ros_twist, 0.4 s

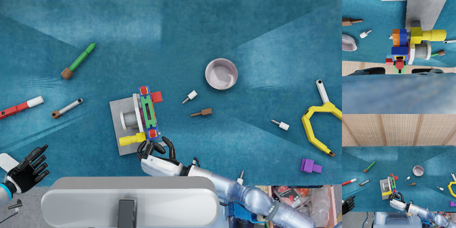R 312 15 216, 69 14 -71, -21 98 0, 43, tips -18 90 122, -34 121 144, -35 76 91, -47 74 74, -61 70 60. L 291 346 161, 88 -42 19, 22 1 -98, 45, tips 11 91 125, 30 123 148, 31 83 91, 43 84 73, 56 79 58. Camera 235 -33 1152, 16 0 -99, 1 -100 0

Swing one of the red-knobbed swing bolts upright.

right_twist: {linear: {x: 0.007, y: 0.002, z: -0.007}, angular: {x: 0.00, y: 0.00, z: 0.00}}
right_gripper: {position: 0.040}
right_thumb: {thumb_x: 0.000, thumb_y: 0.000, thumb_z: 0.000}
right_index: {index_x: 0.000, index_y: 0.000, index_z: 0.000}
right_middle: {middle_x: 0.000, middle_y: 0.000, middle_z: 0.000}
right_ring: {ring_x: 0.000, ring_y: 0.000, ring_z: 0.000}
right_little: {little_x: 0.000, little_y: 0.000, little_z: 0.000}
left_twist: {linear: {x: 0.002, y: 0.002, z: 0.002}, angular: {x: 0.00, y: 0.00, z: 0.00}}
left_gripper: {position: 0.051}
left_thumb: {thumb_x: 0.000, thumb_y: 0.000, thumb_z: 0.000}
left_index: {index_x: 0.000, index_y: 0.000, index_z: 0.000}
left_middle: {middle_x: 0.000, middle_y: 0.000, middle_z: 0.000}
left_ring: {ring_x: 0.000, ring_y: 0.000, ring_z: 0.000}
left_little: {little_x: 0.000, little_y: 0.000, little_z: 0.000}
